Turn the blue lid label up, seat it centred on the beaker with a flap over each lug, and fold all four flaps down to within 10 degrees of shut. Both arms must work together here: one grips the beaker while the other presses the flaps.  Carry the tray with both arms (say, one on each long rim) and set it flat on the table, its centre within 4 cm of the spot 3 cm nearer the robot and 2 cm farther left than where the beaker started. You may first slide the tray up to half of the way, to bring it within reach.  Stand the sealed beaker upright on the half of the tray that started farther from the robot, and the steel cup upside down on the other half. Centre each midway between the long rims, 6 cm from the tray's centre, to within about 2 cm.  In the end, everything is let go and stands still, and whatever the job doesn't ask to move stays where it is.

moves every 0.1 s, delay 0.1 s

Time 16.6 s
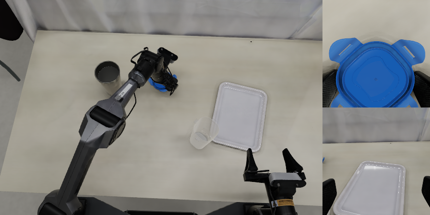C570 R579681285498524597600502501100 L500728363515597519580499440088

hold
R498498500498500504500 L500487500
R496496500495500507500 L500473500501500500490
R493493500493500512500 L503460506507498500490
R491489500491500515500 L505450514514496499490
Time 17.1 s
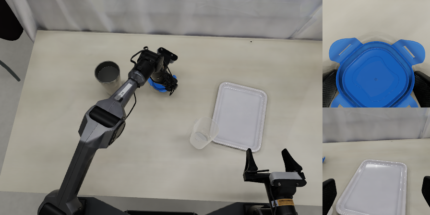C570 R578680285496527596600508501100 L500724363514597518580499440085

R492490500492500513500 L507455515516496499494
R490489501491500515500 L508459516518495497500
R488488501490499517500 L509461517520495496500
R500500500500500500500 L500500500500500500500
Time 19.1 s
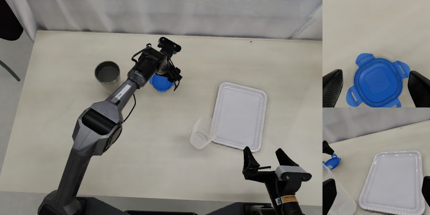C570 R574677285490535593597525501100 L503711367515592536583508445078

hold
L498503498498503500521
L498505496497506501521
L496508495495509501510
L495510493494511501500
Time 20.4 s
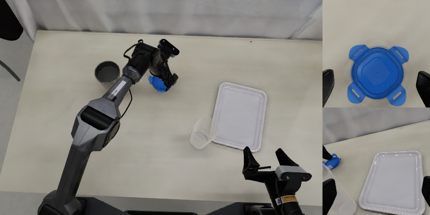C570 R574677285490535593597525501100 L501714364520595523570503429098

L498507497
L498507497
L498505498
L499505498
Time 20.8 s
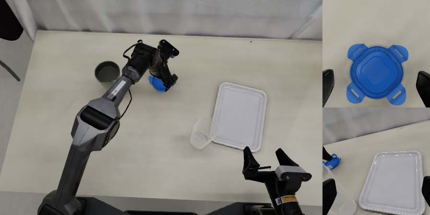C570 R574677285490535593597525501100 L501715364521595522569502428098

L500503499
L500502499
L500502500
hold
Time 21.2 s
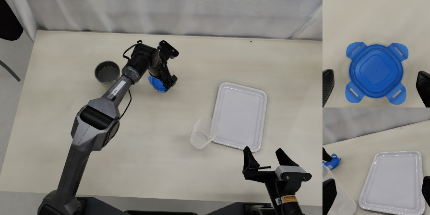C570 R574677285490535593597525501100 L500715363521595521569501427098

hold
hold
hold
hold
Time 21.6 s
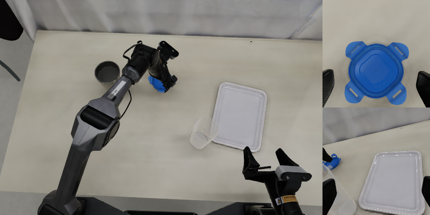C570 R574677285490535593597525501100 L500716363521596521569501427098

hold
L500503500499500501500
L500506500498500501500
L499514499497500502500
L499518498496500502500
L499519498496500502500
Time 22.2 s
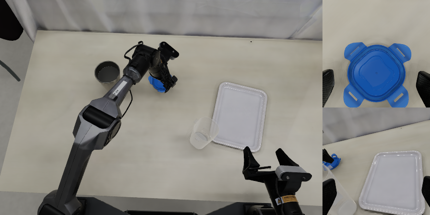C570 R574677285490535593597525501100 L501720364520596520569501427098

L499516498497500502500
L499512498
L499509498498500501500
L500507499
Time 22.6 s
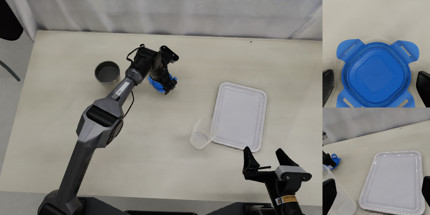C570 R574677285490535593597525501100 L500725363519597517569499427098

L500507499
L500507499499500501500
L500506500
L500504500
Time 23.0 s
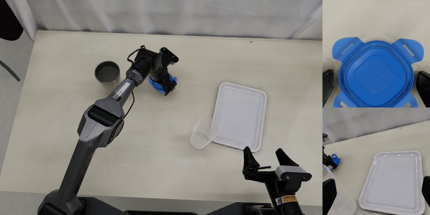C570 R574677285490535593597525501100 L500727363518597515569499427098

hold
hold
hold
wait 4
L500500500499501500481
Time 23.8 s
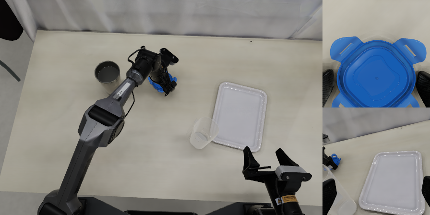C570 R574677285490535593597525501100 L500728363518597515569499427098

L500500500499501500481
L500500499499500500490
L499500498499500500492
L499500498499500500492
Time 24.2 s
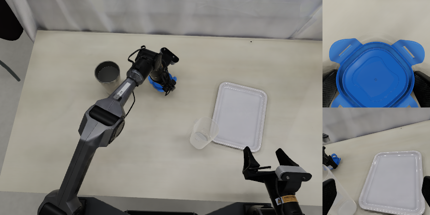C570 R574677285490535593597525501100 L500728363518597516568499427088

L499500498499500500492
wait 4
L500498499
L500496500
L500490500
L500485501
R497499500498500503500 L501472504505499499490
R494498500496499506500 L502460508509498497490
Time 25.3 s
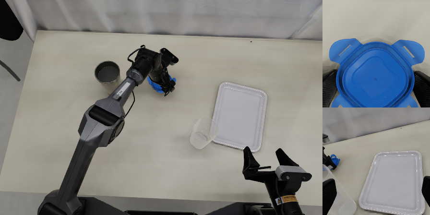C570 R574677285490535593597525501100 L500727362517598513568498427088

R490496499494498510500 L502452516515494496490
R487497498492498512500 L502451522519491495490
R488499498492498511500 L502462521517491496490
R486498498491497512500 L501462521517491496490
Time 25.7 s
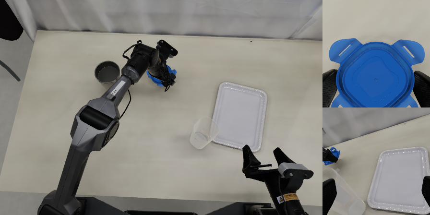C570 R571675285485539591593536500100 L499712366520594528573504432088

R484497498491497513500 L502460521518490495490
R486497498492497511500 L503465518516492496490
R485497498492497511500 L505460518517492494490
R484496497491497512500 L505456517519493493490
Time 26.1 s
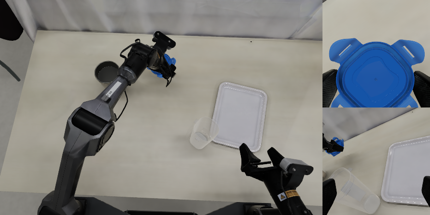C570 R568673285479543588589546499100 L499702371520588543579511440088

R485496497492497511500 L505460514517494493490
R484495497492497511500 L506455513518494492490
R482494498491496512500 L507452512518495491490
R484494498492496511500 L507456510517496491490
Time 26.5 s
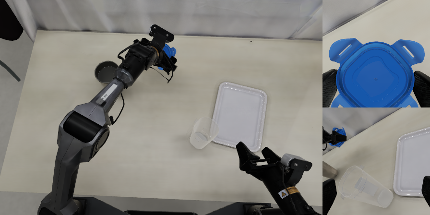C570 R564671285472545585583556498100 L499693374522580556584514447088

R483493497492496511500 L508452508518497490490
R482492497492496512500 L508449506518497489490
R482492497492496511500 L508452504517498489490
R482491497492495511500 L510449501517499488490
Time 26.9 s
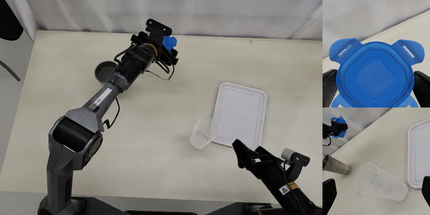C570 R558667286463547580575566495100 L499679376526567570588513454087

R481490497491495511500 L511448498517500487490
R482491497492495511500 L511451496516501488490
R482490498492495511500 L512449493516502487490
R481488498492494511500 L512448490516504486490
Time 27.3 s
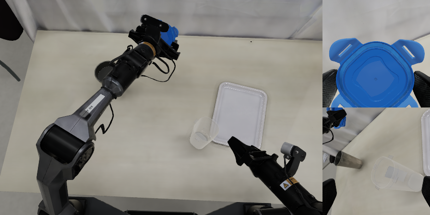C570 R554663286455548576567574493100 L501668375532555577590509457087

R482488498493494510500 L512451489515504487490
R482487497493494510500 L513451484515506486490
R481486497493494510500 L514451480515507485490
R482487497493495510500 L514453479514507486490
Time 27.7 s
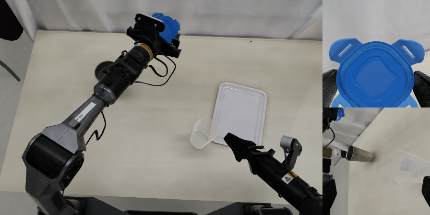C570 R549658286446547570559581491100 L502655371540540583589504455087

R481485498493495511500 L514453476513508485490
R480484497492494511500 L514454472512509485490
R480484497493494511500 L514457471511510485490
R480483496493493511500 L515459467510512486490
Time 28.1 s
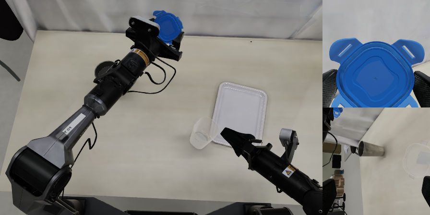C570 R543652288438544565548587488100 L504642363551523583586495449087

R480483496492493512500 L516461463509514486490
R480483496492493511500 L515464462509514487490
R480481496493493511500 L515466459508515487490
R481481497493493511500 L514469457507515487490
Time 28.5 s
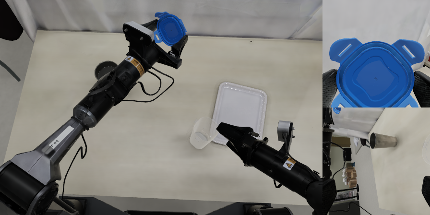C570 R538646288430540560538591485100 L507633352562509578578489439087

R481481496493492511500 L514471456506516487490
R481480496493492511500 L513474454505517488490
R481479496493492511500 L512476452504517489490
R481479496493492511500 L511478451504517490490
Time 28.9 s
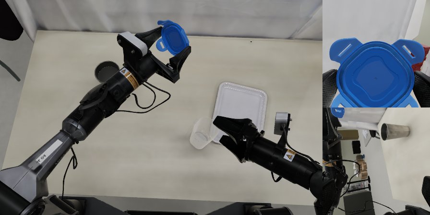C570 R533639290423534554528594481100 L509626339573499568567483428087

R481478496493492511500 L510481450503518490490
R481478495494492511500 L509484448502518491490
R482477495494492511500 L508486448501519491490
R482477496494491511500 L507489447500519492490
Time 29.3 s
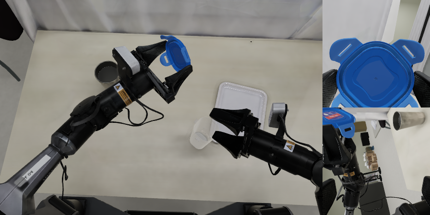C570 R529632291416527548518596478100 L510622325582491556553478418087

R483477496494491511500 L506491447500519492490
R484478495494491511500 L504492450499517493490
R487484494495492508500 L504493462500514495490
R488486493496493507500 L503495467500512496490
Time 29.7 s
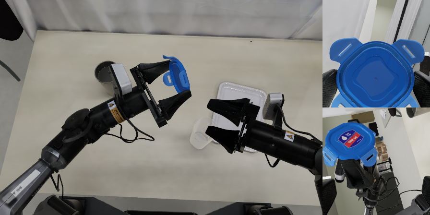C570 R525625292412520543510596475100 L510621312589486544539474412087

R489488493496493506500 L503496470499511496490
R490488493496493506500 L502497471499511497490
R491490493497494505500 L503497474499510497490
R492492493497494504500 L503497477500509498490
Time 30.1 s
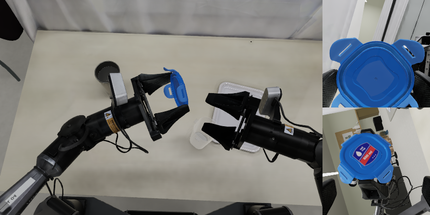C570 R523621293409516539504596471100 L510621303592484535530471409087

R493494493498495503500 L502497481500508498490
R493493492498495503500 L502497483500507498490
R493493492498495503500 L502497483500507498490
R494494492498495503500 L502497484500506498490
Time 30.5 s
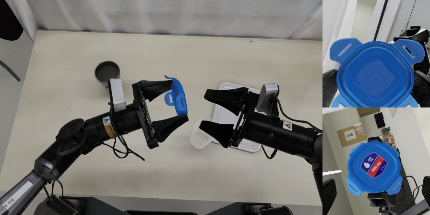C570 R522620294408514537502595470100 L510621299594483531525470408087

R494494492498495503500 L502497484500506498490
R495496492498495502500 L502496487500505498490
R495498492498495501500 L502496489500505498490
R496499492499496501500 L503496491500505499490
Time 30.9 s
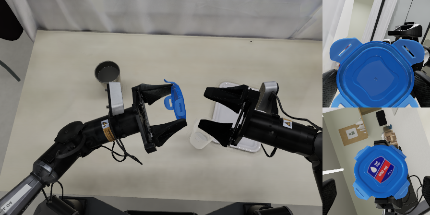C570 R521618294408513536501595469100 L509621298594482530523469408087

R496499492499496501500 L503496492500504499490
R496499492499496501500 L503497493500504499490
R496499492499496501500 L502496494501503499490
R497500493499497500500 L502496494501503499490
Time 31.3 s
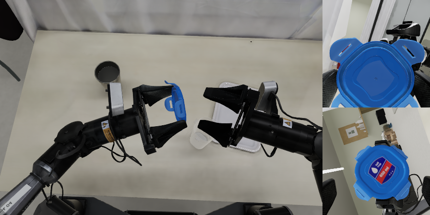C570 R521618293407512535501595469100 L509621296594482528521469407087

R498500495 L502497496
R499500497 L501497498
L501498499
hold
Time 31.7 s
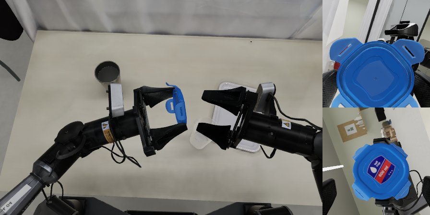C570 R520618292406512533501595468100 L510620295595482526520469407087

hold
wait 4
R495502502501501499500
R490503503502502499500
R485504506
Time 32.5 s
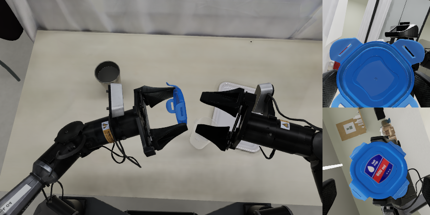C570 R518618291406513531503595468100 L510620295595482526519469407087

R484504511501503500500
R485505512
R488506512
R491504511
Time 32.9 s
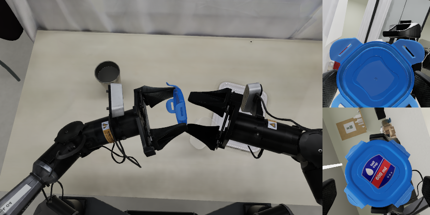C570 R513619292406512532502595469100 L510620295595482526519469407087

R492503510
R492503509
R492503509
R493503509
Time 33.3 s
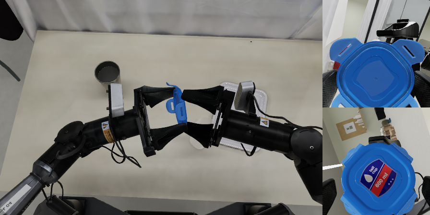C570 R510619293406512532502595469100 L510620295595482526519469407087

R493503509
R496503508
R498503507
R500502507
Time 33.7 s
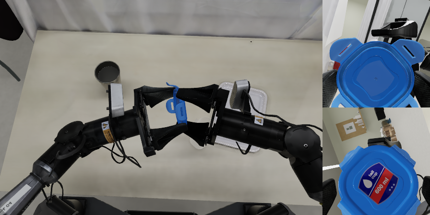C570 R508620294406513532502595469100 L510620295595481526519469407087

R500502506
R500502506
R500502506
R500502505
R500501503
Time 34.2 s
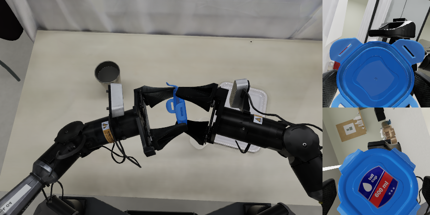C570 R508620295407513533502595469100 L510620295595481526519469407087

R500500501500501500479
R500500500500500500479
R500500500500500500489
R500500500500500500492
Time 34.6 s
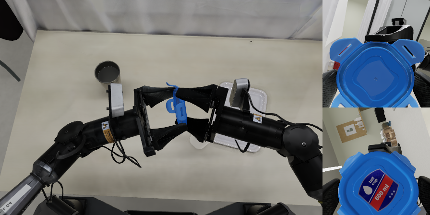C570 R508620296407513534502595469088 L510620295595482526519469407087

R500500500500500500492
R500500500500500500492
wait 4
L500500500500500500514
L500500500500500500513
L500500500500500500509
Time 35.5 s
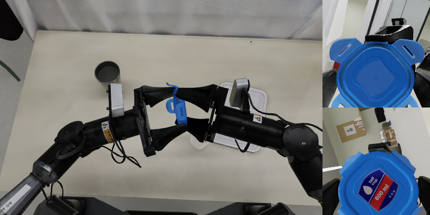C570 R508620296407513534502595469088 L510620295595481526519469407098

hold
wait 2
R509498502 L490502497
R517496504 L481504495
R517503505502500495490 L483505495
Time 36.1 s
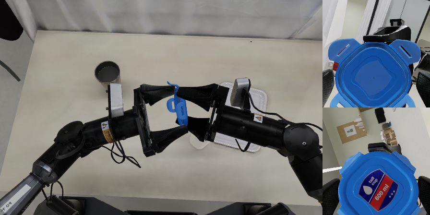C570 R510621297407513535502595469088 L509620295595481526519469407098

R511509502503500491490 L490505495
R510519503506500484490 L496504496
R511527506507501480490 L497504497
R514532507507502477490 L497504498
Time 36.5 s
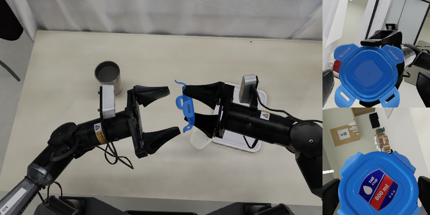C570 R514625299410524537515596475088 L506620294595480525518469407098

R515534508506502476490 L498504498
R516535507506501475490 L499515501500499504500
R517534507506501475490 L500525505501497506500
R516531505505500477490 L501536508501496509500
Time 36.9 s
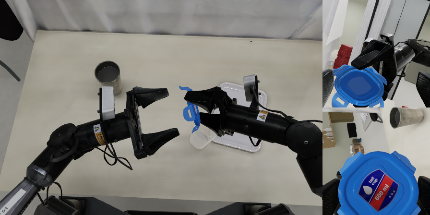C570 R519635301419542540537591480088 L505622294595482526519469407098

R515528504504500479490 L502543511502496511500
R512523503503500483490 L503542513502496511500
R512522501502500483490 L503545512502497511500
R513523500502500483490 L503546512502497512500
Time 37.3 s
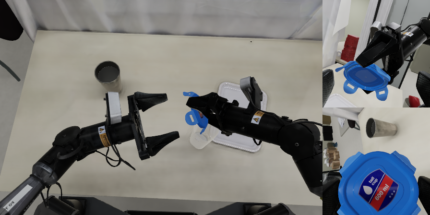C570 R523643302430557542557581485088 L506634296596491528524473407098

R513521500502500484490 L502543510502497511500
R513523499501499483490 L502544509503498511500
R513525498501499482490 L503546508503499511500
R513524498500499483490 L503543507502499510500
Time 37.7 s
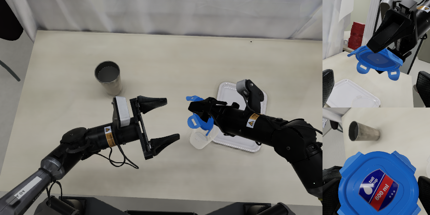C570 R527650302441568543572569488088 L507649298596503529529479406098

R513525497500499482490 L504542505502500510500
R514527495500499481490 L505543505503501510500
R513525494500499482490 L505540504502501509500
R513525493500499482490 L507541502502502508500
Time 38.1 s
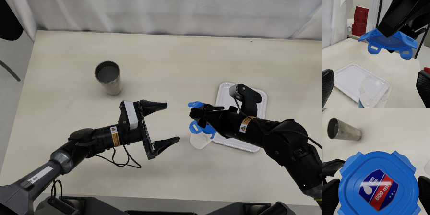C570 R530657301454578543584554491088 L508663300595513528530485406098

R513525492500499481490 L508542501503503508500
R512524492500499483490 L508539500503503507500
R512524491501499482490 L509540499503504507500
R512524490501499481490 L510541499503505507500
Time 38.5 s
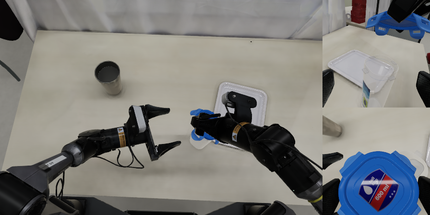C570 R533663298467584543592538495088 L510676300595521525528490404098

R511521490501499482490 L510538499503505506500
R511520489503499482490 L511538499503505505500
R511519488504499483490 L512535499504505504500
R510518488504499483490 L513532500504504503500
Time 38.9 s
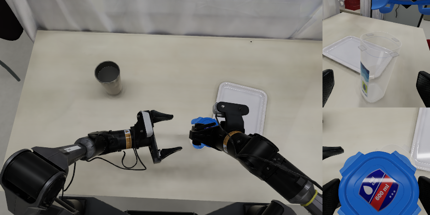C570 R534669294481588545598521500088 L512690298594528520522493403098

R510513493503500488490 L510520501504503502500
R508510494503500490490 L509516502503502501500
R507509494503500491490 L509515502503502500500
R507509493503500491490 L509515501503502500500
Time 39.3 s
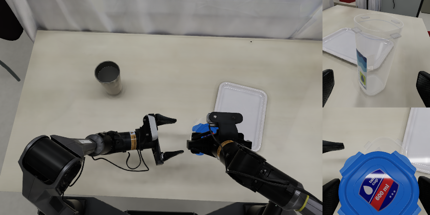C570 R535672292489588547599511503088 L514697298594530517519495402098

R508508495503501492490 L508513501503502500500
R508507496503501493490 L507510501503502500500
R507506497503501494490 L506509502
R507506497503501494490 L506508502
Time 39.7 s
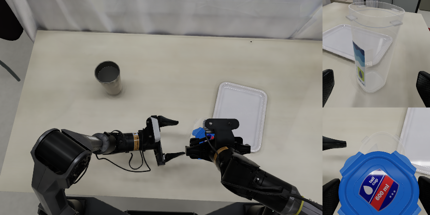C570 R535673290493587549600505504088 L516701298594530516518497402098

R507506498503501494490 L506508501502501500500
R507506498503501494490 L506508501
R507505499502502494490 L505506501
R507503500501502495490 L504503502
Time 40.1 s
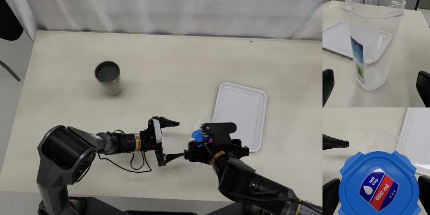C570 R535674289495586551600502506088 L516704297594531515517497401098

R507503501501502496490 L504501502
R507502501501502497490 L504500502
R506501501 L503500502
R506501501 L503500502
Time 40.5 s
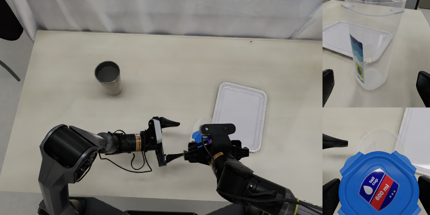C570 R535675288497586551600501505088 L517705297594531515517497401098

R505501501 L503499501
R504502501
R502501500
hold
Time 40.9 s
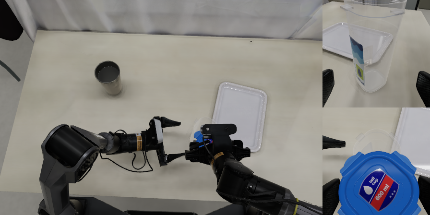C570 R536675289499585552600499504088 L517704298594530515516498401098

hold
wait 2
R499502515 L501501501
R498503530 L503502502
R498502530 L503502501
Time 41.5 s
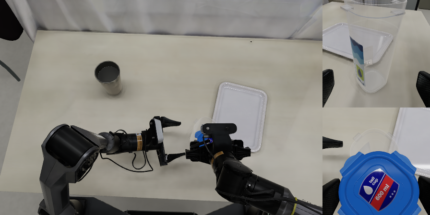C570 R538676290502586552600497502087 L518704298594530515516498401098

R493504531501498503490 L504503502
R493507530501498503490 L505503502
R493508526501499503490 L504503503
R493507516501499503490 L505504503
